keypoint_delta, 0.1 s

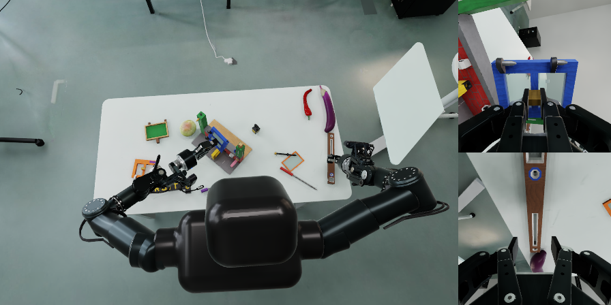R 473 1127 353, 6 87 49, -99 0 12, 50. L -68 1025 384, 75 24 61, 26 -96 5, 17. Camera 1214, -1 95 31, 100 1 0

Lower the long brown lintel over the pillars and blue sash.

R500500500504500500495500501 L516531492492482508507450511
